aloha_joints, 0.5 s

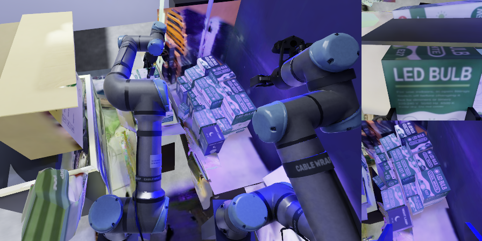R joints -73 -52 -111 -77 80 15, 372 -310 627, 51 -2 -86, 0 -100 2, 88. L joints -90 -149 -40 -88 109 69, 819 191 252, -12 32 -94, -94 -34 0, 79. Camera -106 10 1135, 55 -3 -84, -1 -100 3
[-1.575, -2.600, -0.702, -1.531, 1.900, 1.201, 0.90, -1.266, -0.913, -1.944, -1.345, 1.403, 0.254, 1.00]

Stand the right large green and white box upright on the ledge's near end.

[-1.574, -2.568, -0.605, -1.658, 1.900, 1.202, 0.43, -1.266, -0.913, -1.944, -1.345, 1.403, 0.254, 1.00]
